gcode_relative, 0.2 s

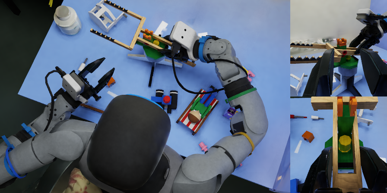R 314 41 165, 1 85 -52, 100 -1 0, 33. L 186 149 229, 89 -43 16, -44 -90 0, 32. Camera -14 -32 1008, 20 8 -98, 36 -93 0

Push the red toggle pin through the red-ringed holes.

T1 G91 G1 X0.0 Y-0.3 Z-2.7 A0.0 B0.0 C0.0 S0.0
T2 G91 G1 X0.0 Y0.0 Z0.0 A0.0 B0.0 C0.0 S33.5
